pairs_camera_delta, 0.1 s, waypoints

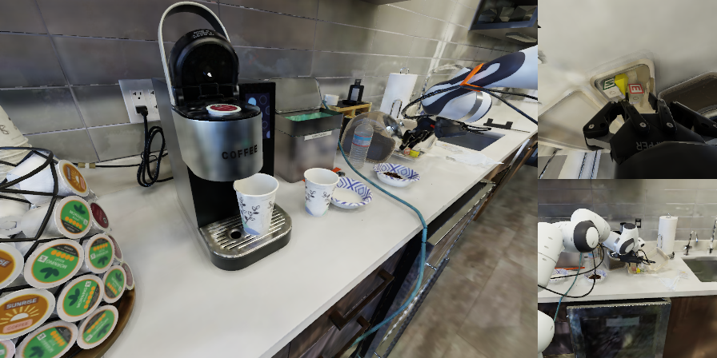R 612 -143 948, -15 60 79, -95 12 -28, 48. Camera 379, 3 -87 -50

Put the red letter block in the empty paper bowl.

position x=+1 y=+5 z=+3 rotation rx=+0.6 ry=-0.1 rz=-0.2 grip=-40
